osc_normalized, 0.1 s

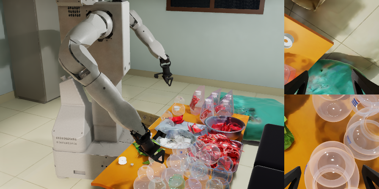R 382 -491 126, 36 36 -86, 72 -70 1, 89. L 357 561 175, 17 8 -98, -33 94 2, 63. Base. Camera 526 -1786 935, -15 93 -34, 99 16 0

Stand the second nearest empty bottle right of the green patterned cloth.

[0.006, 0.001, -0.014, -0.002, 0.003, -0.001, -0.99, 0.000, 0.000, 0.000, 0.000, 0.000, 0.000, -0.46, 0.000, 0.000, 0.000]
